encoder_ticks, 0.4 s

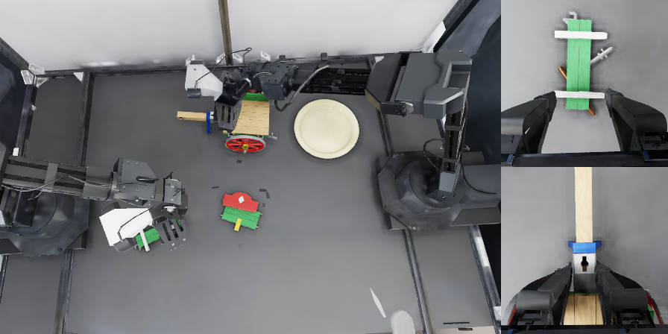R joints -27 29 -1 15 38 -31, 223 39 68, 5 45 -89, 99 -11 0, 22. L joints -6 11 25 -8 73 155, -51 172 69, -10 32 -94, 92 39 3, 51. Camera -162 -30 810, 31 -1 -95, -6 -100 -1
1741,2380,2031,2215,2484,1700,22,1984,2176,2328,1959,2877,3814,51

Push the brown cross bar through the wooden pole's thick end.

1741,2380,2031,2215,2484,1700,0,1965,2192,2336,1970,2860,3820,52
